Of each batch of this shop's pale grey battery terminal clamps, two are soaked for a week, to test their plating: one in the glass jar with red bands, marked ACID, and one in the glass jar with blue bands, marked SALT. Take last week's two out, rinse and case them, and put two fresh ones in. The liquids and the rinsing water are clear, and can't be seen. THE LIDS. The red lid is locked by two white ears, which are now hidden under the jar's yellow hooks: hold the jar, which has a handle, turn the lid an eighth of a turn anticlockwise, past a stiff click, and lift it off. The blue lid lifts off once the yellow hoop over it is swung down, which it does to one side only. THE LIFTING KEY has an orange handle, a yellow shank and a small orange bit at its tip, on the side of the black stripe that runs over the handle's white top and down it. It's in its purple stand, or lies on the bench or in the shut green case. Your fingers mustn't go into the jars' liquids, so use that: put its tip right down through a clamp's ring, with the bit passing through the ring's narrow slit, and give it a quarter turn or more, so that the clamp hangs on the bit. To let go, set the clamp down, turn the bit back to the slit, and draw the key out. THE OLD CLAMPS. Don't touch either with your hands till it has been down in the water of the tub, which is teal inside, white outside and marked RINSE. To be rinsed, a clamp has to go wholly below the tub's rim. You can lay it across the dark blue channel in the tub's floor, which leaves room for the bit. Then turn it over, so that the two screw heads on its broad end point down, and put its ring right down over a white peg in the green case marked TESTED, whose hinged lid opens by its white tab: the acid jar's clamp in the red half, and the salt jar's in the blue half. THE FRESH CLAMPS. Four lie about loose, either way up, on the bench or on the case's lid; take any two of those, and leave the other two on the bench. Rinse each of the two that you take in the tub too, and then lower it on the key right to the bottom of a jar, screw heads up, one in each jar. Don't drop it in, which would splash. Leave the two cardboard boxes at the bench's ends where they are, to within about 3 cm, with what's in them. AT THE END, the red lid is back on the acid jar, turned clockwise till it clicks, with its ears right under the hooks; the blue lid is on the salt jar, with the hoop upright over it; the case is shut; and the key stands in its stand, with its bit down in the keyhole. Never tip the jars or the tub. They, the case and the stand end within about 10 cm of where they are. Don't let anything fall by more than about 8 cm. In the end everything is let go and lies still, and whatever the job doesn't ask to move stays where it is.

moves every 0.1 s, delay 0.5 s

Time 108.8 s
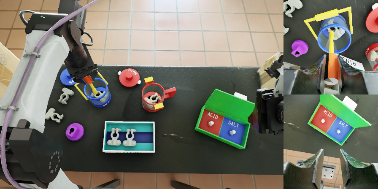C568 R577618282491586551599500517031 L458638320492598518591500541020

L502502500
hold
hold
hold
hold
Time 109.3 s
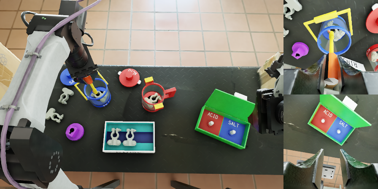C568 R577618282491586551599500517031 L458639321492598519592500540020

L501502500
L502505500
L502505500
L502503500
L501501502
L501500501
hold
